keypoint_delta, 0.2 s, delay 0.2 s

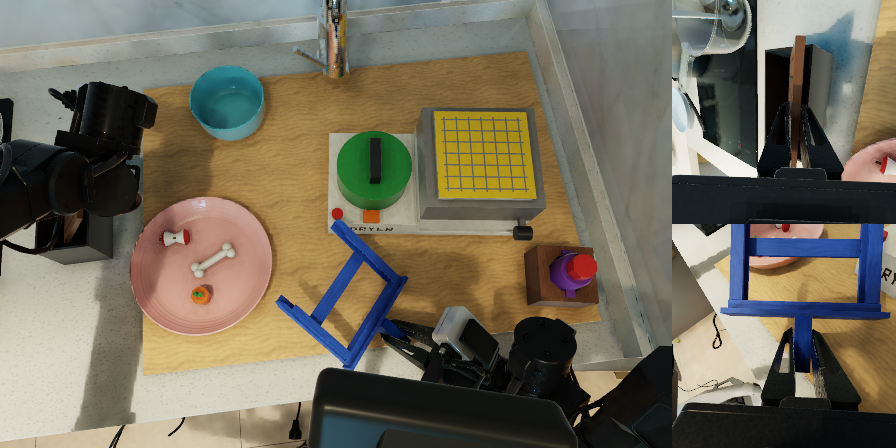R 74 624 49, -82 38 43, 53 21 82, 14. L -330 576 242, -56 73 38, 81 57 11, 7. Camera 702, 0 95 30, 100 0 0

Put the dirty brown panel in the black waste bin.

R500500500507503511493497489 L495515499495495500506503501
